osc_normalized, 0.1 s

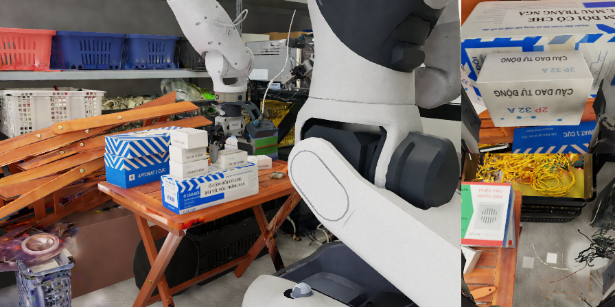R 461 -256 268, 81 9 -57, 11 -99 1, 126. L 263 178 96, 0 -1 -100, -1 100 -1, 105. Camera -499 786 334, 76 -61 -22, -62 -78 0

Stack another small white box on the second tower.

[0.000, 0.000, 0.000, 0.000, 0.000, 0.000, -1.00, -0.006, 0.000, 0.088, 0.000, 0.000, 0.000, -0.69]
